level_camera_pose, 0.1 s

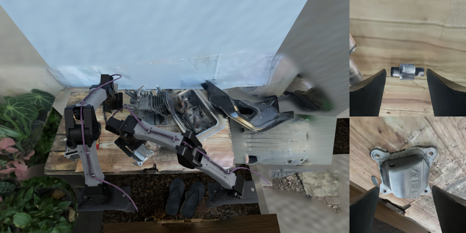R -184 867 323, -15 98 13, 65 0 76, 75. L -342 908 571, -4 95 32, 99 1 11, 58. Camera 925, 0 86 51, 100 0 0
R454717331485598513565500576075 L414727393496595532599501511058

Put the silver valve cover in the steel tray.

R455722330486598513565500576076 L414727393496595532599501511059
